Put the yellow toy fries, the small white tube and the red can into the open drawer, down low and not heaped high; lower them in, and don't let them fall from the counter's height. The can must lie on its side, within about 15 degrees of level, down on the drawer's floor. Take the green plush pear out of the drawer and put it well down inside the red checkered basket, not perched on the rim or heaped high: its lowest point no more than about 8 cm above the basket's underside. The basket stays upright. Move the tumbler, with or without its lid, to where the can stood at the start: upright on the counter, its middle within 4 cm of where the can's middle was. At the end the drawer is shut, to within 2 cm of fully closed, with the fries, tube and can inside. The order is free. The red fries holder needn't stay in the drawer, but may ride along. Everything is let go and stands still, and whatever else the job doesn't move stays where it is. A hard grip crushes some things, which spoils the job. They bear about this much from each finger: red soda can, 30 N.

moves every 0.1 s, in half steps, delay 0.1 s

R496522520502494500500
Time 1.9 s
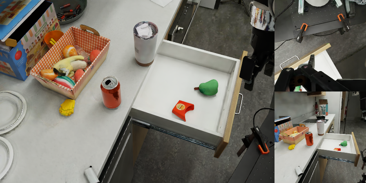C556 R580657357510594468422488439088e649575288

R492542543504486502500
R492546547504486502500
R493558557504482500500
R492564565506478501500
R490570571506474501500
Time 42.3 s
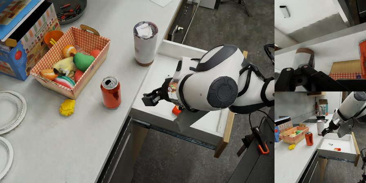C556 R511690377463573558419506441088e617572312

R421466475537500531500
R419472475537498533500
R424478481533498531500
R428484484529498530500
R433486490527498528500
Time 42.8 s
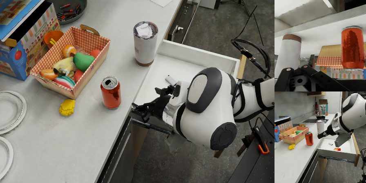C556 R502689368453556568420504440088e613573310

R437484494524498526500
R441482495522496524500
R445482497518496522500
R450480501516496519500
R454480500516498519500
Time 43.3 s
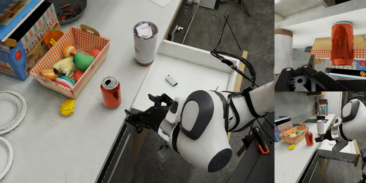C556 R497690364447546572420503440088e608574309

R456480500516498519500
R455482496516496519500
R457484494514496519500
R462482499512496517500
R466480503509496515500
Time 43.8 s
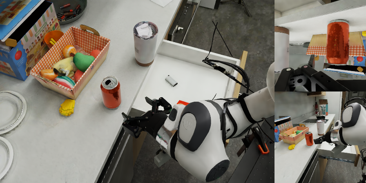C556 R495690362445540574420502440088e605575308

R468478507509496513500
R470476507509498513500
R470476507509498513500
R470476507507498513500
R474484504505498510500
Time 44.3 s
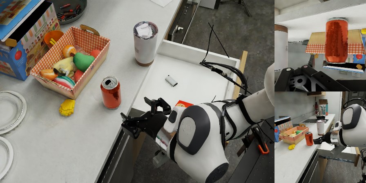C556 R493689362444536574421501439088e604575308

R480490506503498506500
R486494505
R495498507
R498500504
hold
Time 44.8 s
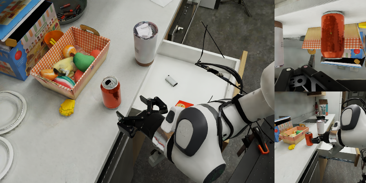C556 R490687363442534574421500438088e603575308

hold
hold
hold
R482514518
R461526534498498500500
R455530538
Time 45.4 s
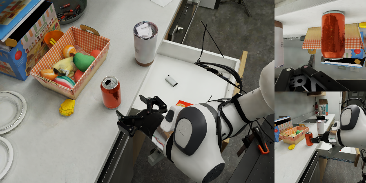C556 R489688364442533574421500438088e601576309

R446540549
R443544557
R452536547
R453536552
R451534555
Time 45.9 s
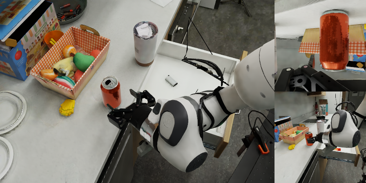C556 R481693374442532574421500438088e591581313

R453532554
R457530552
R464526543
R467522537e475524532
R473520531e481520532
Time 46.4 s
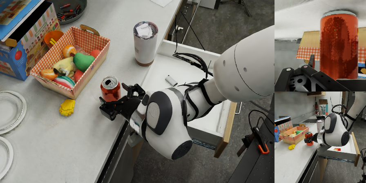C556 R474697383442533575421500439088e584586317

R474518526
R482512518498498496478
R484508505498498496478
R490506497498496496481
R493504495498496496492
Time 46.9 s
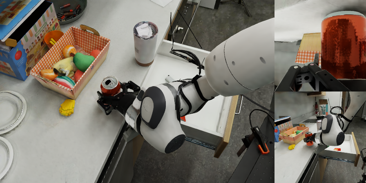C556 R471699387442533575421498439066e582588321

R496504496498496496500
R498504496e507500515
R512480495499500494500e527484510
R528456493499502494500
R522430496
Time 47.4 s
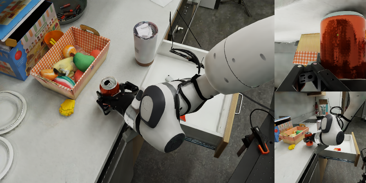C556 R471699386441534573422499438066e583588322

R514408497502502498500
R514422495
R517448492
R522476494
R524492494500506496500
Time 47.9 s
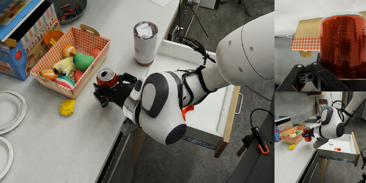C556 R469688387440533573423499437066e588584321

R526496494500506496500
R524494494500506498500
R520492494
R516488497
R510490499
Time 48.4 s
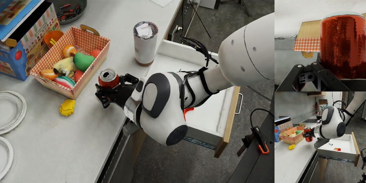C556 R472688386442535574421499438066e589584321

R506492499
hold
hold
R496500502
R496502502
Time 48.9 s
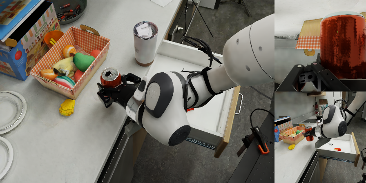C556 R473687386442534574421500439066e590583320

R494502501
R496504500
R496504498
R496504500
R496504500
R496504500
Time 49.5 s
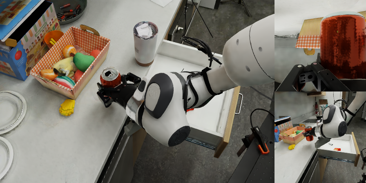C556 R473687386442534574421500439066e590583320

R496504502
R496504502
R496504502
R496502502
R496500502
R496498502
R496498502
R523500506495500488500
R551504509490500479500
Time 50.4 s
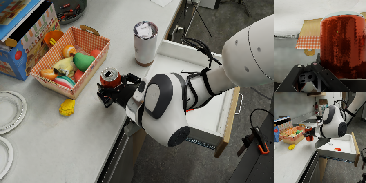C556 R473687386443534575421500439066e591583320

R580508517485498465500
R598504521482498459500
R588494516485496467500
R593498512485496465500
R599506509483494463500
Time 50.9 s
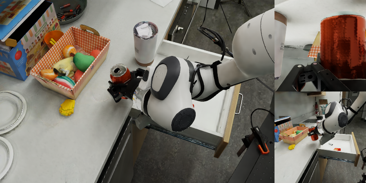C556 R484690391452550572421511439066e595581321

R587508504483494467500
R589514506481494468500
R593520508479494466500
R583518505481494472500
R585524506479494472500
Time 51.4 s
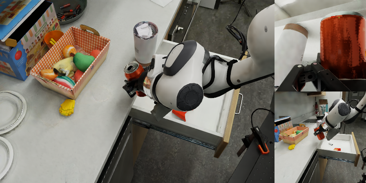C556 R498695395465567565425521437066e600579322

R587530506477494470500
R577528503480492474500
R577532505478492474500
R577536507476492474500
R571534506478492476500
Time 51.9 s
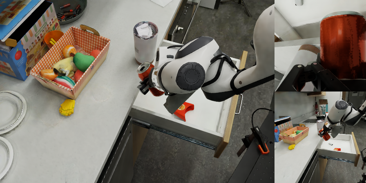C556 R511703399479580556430527434066e602579324

R569538512476490476500
R570544516476490476500
R564544516476492478500
R564548520476492478500
R566550524474492476500
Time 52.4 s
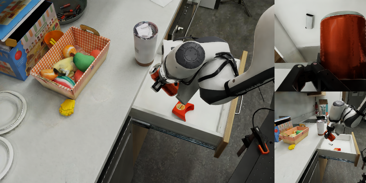C556 R524712403492590542436528429066e602580328

R562544524476492476500
R561542531474490478500
R560542537474490478500
R554540539474490480500
R554540543474488480500
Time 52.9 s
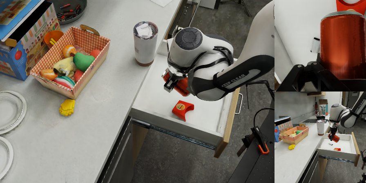C556 R538722408506596526443524422066e601582334

R554542545472488482500
R552540543474488484500
R554540547472488484500
R556542547470488485500
R552538547473488486500
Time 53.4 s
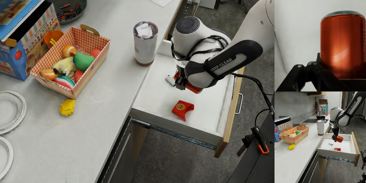C556 R552731413518598509450517415066e601588343

R553538551473486486500
R555540551471486487500
R551538550473486488500
R551540554473484490500
R549540552473484490500
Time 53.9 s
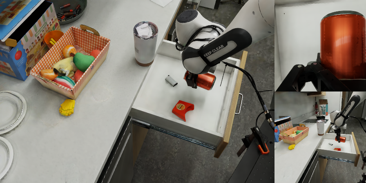C556 R565739420529596494459506409066e600596354

R534528543479488494500e494546545
R513532537490494497500e489540533
R501536532500496500500
R496526524
R496526522
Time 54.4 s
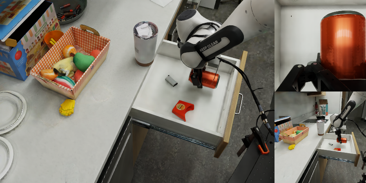C556 R569746424533593486463499407066e599603360

R496524524
R498518526506498501500
R498518526506498501500
R498516526506498503500
R497516528508498503500
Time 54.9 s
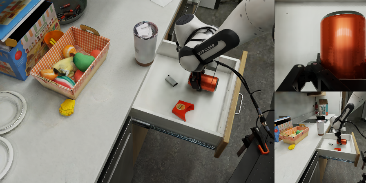C556 R570751423533593485464498407066e598606362

R496512526508498503500
R498504520506498503515
R499496516506498503515
R499492512506498503513
R499490514506498503500
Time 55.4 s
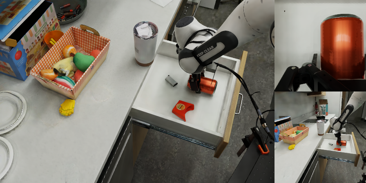C556 R569753423533593485464498407082e597607363

R499490514506498503500
R499492514506498503500
R499490514506498503500
R499490514506498503500
R501490512
R505490508
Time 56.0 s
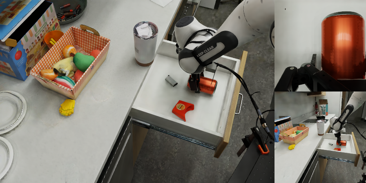C556 R569753424532594487464499407082e598607363

R506492503
R506492499
R506496497
R504498498
hold
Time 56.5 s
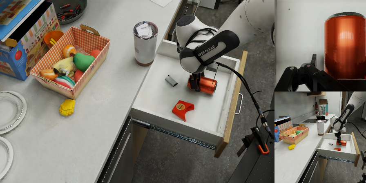C556 R569752425532594488464500407082e598606363

hold
hold
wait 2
R501470492498502500500
R503440484496502502500
R502412482
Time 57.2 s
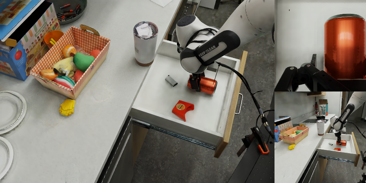C556 R569750425532594489465501406082e599604361

R504394480
R490400481504510504506
R476416478515518509506
R461430469523526512505
R449440464531530515500
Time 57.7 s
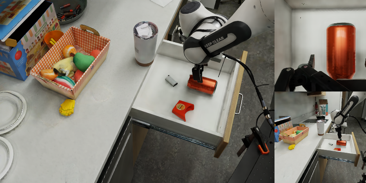C556 R568733426529596495462507408088e602594353

R442444461536532517500
R442444463538532519500
R447444467538532519500
R451444470538530521500
R451446474540530520500
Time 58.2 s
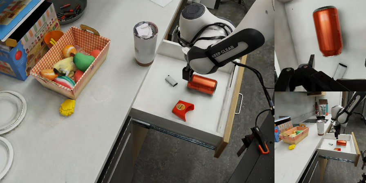C556 R555723421517597514445522419088e603586342

R450446476540530522500
R448448477538528523500
R446448479538528525500
R446450483536528525500
R447450487537528527500
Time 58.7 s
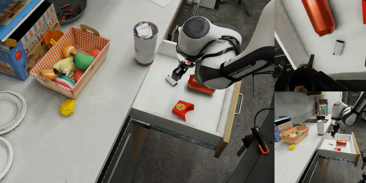C556 R544714417507592537431532435088e605580332

R447450493539528527500
R445450497539526527500
R444452499539526529500
R442452501539526529500
R442452501539526529500
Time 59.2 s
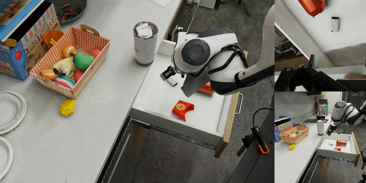C556 R533706414498582558418532452088e605578326

R444450505541528528500
R440448507543528530500
R436446508545526532500
R430446508545526532500
R428446506543524534500
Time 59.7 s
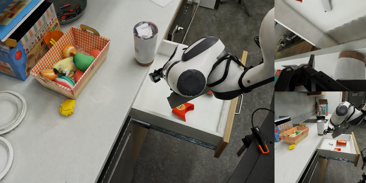C556 R524700411493566575408525470088e603578322

R426450507541524534500
R430458508539520533500
R439468512533518527500
R445478513528516524500
R449482517524514520500
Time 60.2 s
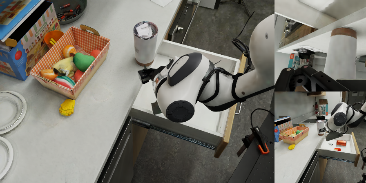C556 R515692408491548587402512483088e599578320

R453484516522512518500
R457486516520512516500
R459486514517512514500
R463488509517510514500
R464488505518510516500
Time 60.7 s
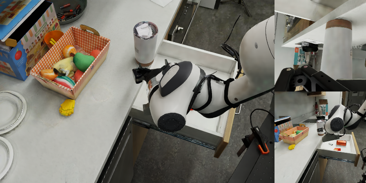C556 R512690408492541591401506489088e596580319

R470490503515510515500
R472492507513508511500
R477494510511506507500
R479494514509506505500
R479494514509506505500
